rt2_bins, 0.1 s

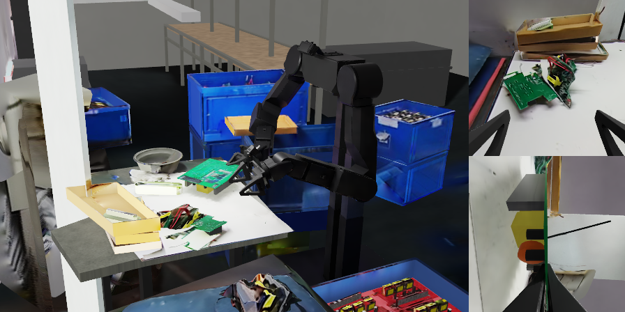R 359 -102 66, 94 33 -5, 3 4 100, 2. L 449 222 121, 94 -1 -35, 0 -100 3, 99. Camera 1006 1677 793, -33 -88 -34, -94 35 0

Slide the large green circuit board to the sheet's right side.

0 127 124 127 129 128 124 255 128 128 128 128 128 128 3
